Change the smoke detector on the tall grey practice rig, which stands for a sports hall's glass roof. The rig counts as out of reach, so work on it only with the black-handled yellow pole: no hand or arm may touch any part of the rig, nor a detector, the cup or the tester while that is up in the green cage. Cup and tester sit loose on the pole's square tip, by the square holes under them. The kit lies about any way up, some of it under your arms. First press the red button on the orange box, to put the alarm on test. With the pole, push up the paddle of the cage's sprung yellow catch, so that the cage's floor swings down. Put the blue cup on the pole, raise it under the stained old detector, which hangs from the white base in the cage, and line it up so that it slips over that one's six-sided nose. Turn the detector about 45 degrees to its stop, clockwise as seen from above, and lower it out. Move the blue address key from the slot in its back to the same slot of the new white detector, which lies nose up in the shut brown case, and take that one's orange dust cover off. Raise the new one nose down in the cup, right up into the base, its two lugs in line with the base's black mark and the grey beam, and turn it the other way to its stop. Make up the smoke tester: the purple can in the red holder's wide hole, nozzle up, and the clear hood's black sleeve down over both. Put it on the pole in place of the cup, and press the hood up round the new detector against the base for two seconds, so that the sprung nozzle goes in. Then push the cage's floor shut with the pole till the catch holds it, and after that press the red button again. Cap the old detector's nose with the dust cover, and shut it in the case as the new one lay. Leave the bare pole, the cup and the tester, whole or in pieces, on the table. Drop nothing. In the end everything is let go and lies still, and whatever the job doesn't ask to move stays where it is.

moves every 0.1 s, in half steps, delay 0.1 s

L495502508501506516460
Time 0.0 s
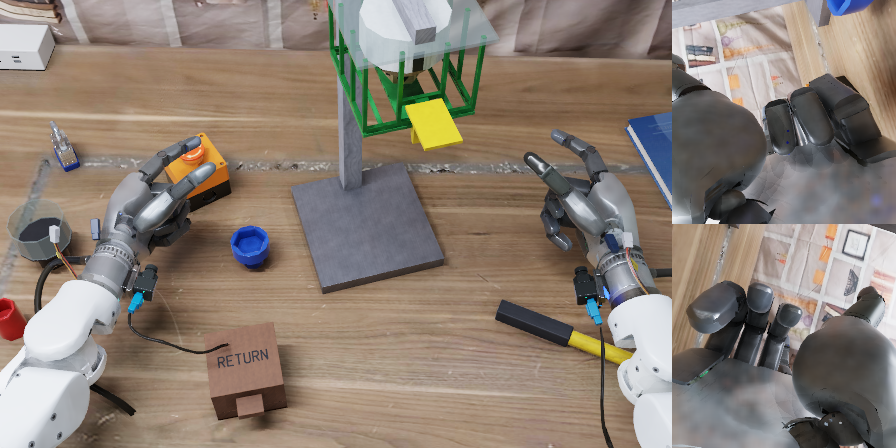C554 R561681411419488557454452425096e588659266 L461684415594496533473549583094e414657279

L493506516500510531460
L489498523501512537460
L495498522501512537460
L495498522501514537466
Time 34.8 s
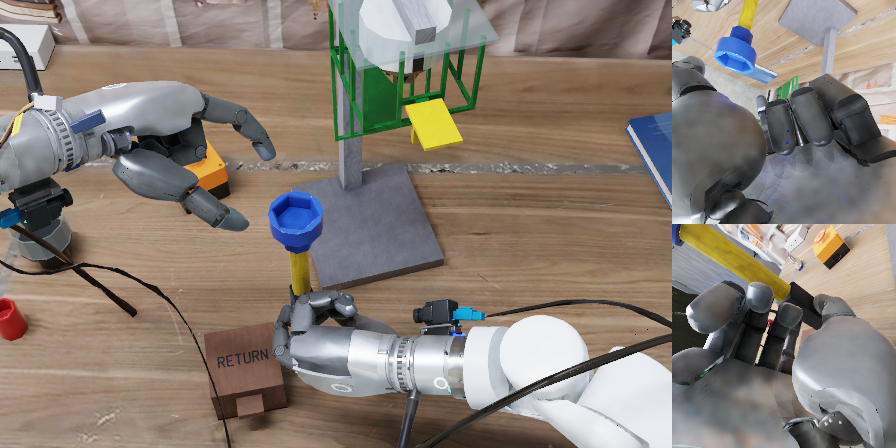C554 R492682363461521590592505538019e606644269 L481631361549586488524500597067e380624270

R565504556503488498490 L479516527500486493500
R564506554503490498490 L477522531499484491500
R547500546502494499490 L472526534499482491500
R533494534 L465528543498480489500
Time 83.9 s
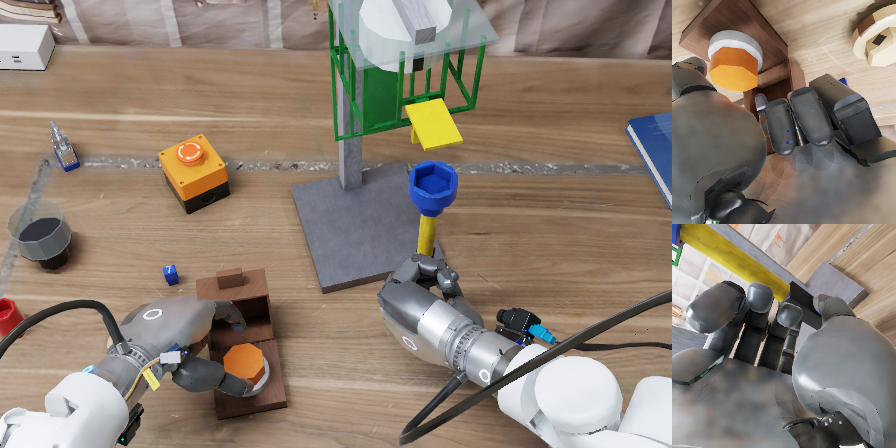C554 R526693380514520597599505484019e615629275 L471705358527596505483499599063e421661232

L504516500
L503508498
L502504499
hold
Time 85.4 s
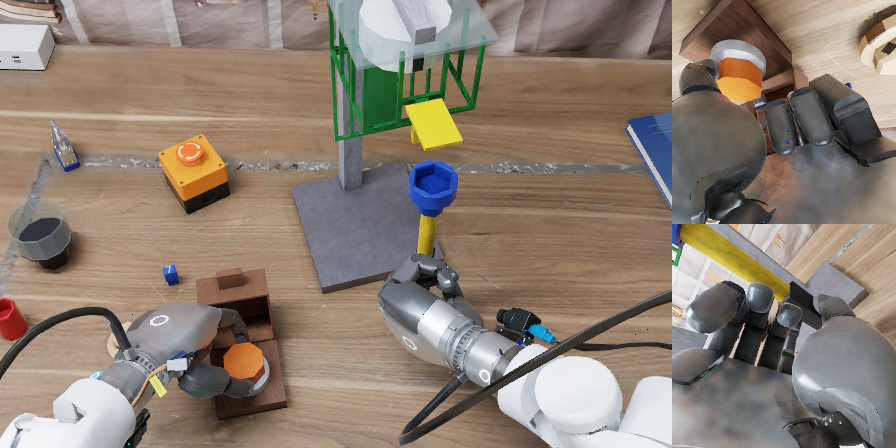C554 R526693380514520597599505484019e615629275 L472708358527596505484499599043e422661232

L497502499500500500484
L497502499500500500484
L497482499
L497464499
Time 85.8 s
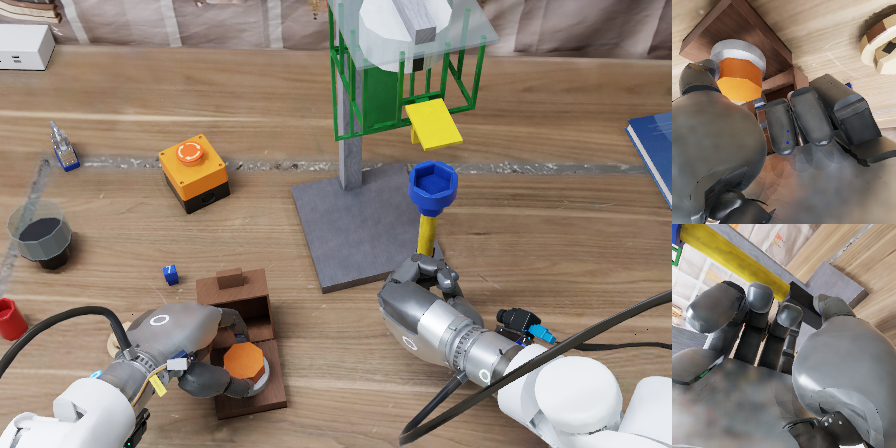C554 R526693380514520597599505484019e615629275 L472708358527596505484500599043e421661233

L498462501
L499474503
L500478500
L500472500
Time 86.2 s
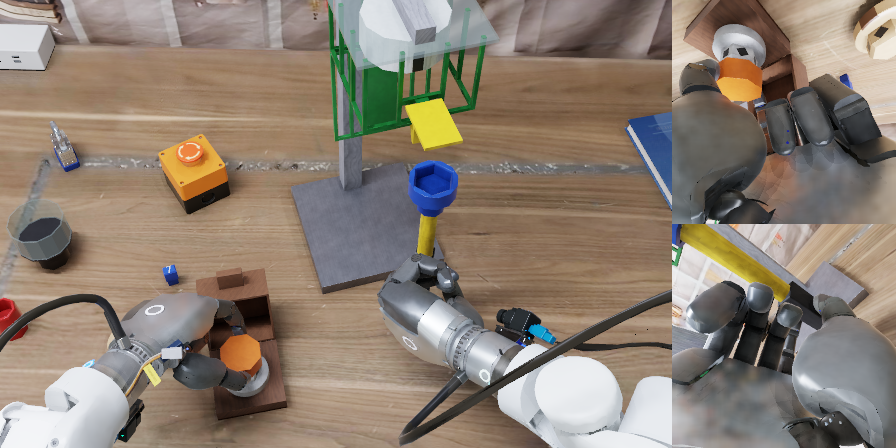C554 R526693380514520597599505484019e615629275 L471703358527596504484500599043e421661233

L501476502
L499484503
L477492481501498502490
L454494463501496502490
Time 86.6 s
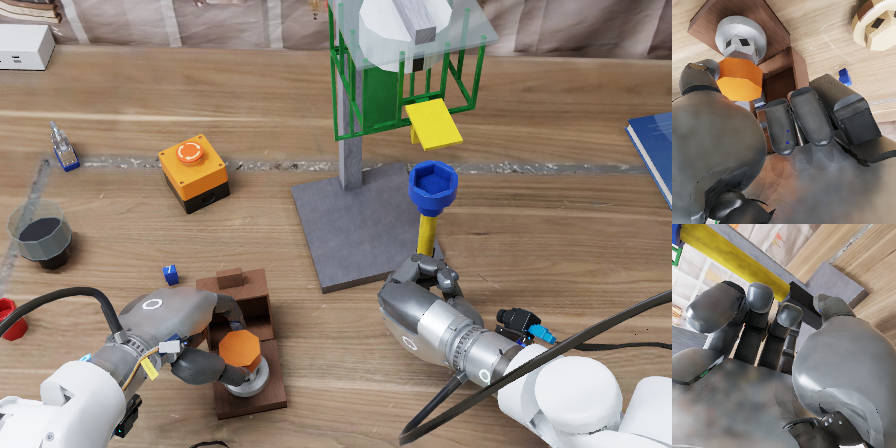C554 R526693380514520597599505484019e615629275 L471699357527596505484500599043e421660232

L446502454
L436502476500496500490
L427500496501494502490
L428502505500494504490
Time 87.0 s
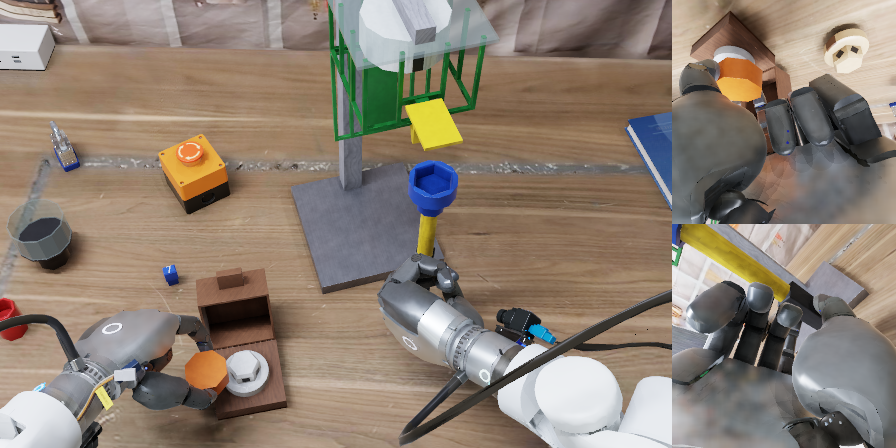C554 R526693380514520597599505484019e615629275 L461699351527596505482500598043e417656224

L450504510
L466502517
L474500523500498500490
L475498525
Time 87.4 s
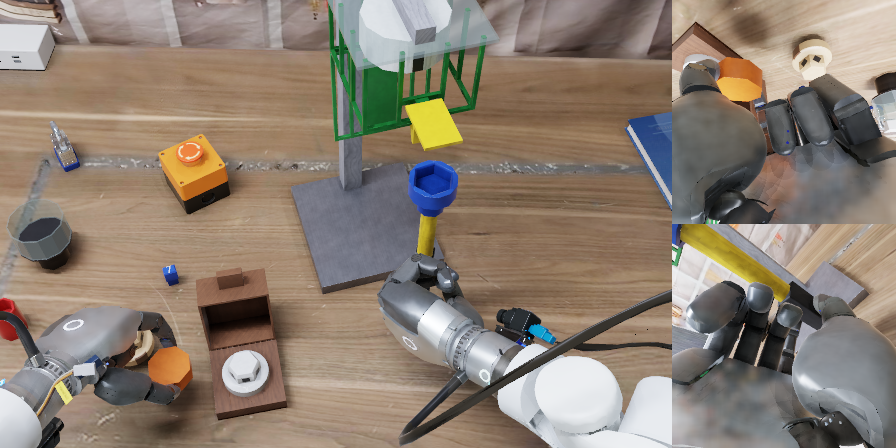C554 R526693380514520597599505484019e615629275 L451700353526596505480500598043e414655225

L475498525
L473498524501498502490
L474498523
L477498524502498499490
